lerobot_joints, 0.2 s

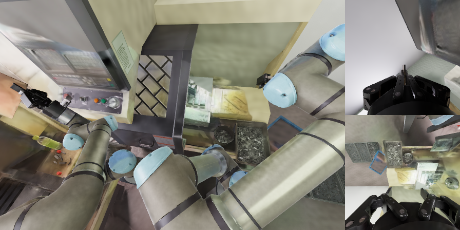R joints 44 -126 111 -96 -71 -40, 374 -350 538, 47 -1 -88, 3 100 0, 88. L joints 124 -121 147 -95 68 91, 128 651 674, 8 50 86, 76 53 -38, 4. Camera -116 -78 997, 53 21 -82, 22 -97 -11
{"right_j1.pos": 44.4, "right_j2.pos": -126.3, "right_j3.pos": 110.8, "right_j4.pos": -96.1, "right_j5.pos": -71.5, "right_j6.pos": -39.6, "right_grip.pos": 100, "left_j1.pos": 124.3, "left_j2.pos": -120.6, "left_j3.pos": 147.5, "left_j4.pos": -95.5, "left_j5.pos": 67.7, "left_j6.pos": 91.4, "left_grip.pos": 4}

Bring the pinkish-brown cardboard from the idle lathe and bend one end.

{"right_j1.pos": 44.4, "right_j2.pos": -126.3, "right_j3.pos": 110.8, "right_j4.pos": -96.1, "right_j5.pos": -71.5, "right_j6.pos": -39.6, "right_grip.pos": 100, "left_j1.pos": 114.5, "left_j2.pos": -131.1, "left_j3.pos": 148.0, "left_j4.pos": -95.2, "left_j5.pos": 63.5, "left_j6.pos": 91.5, "left_grip.pos": 0}
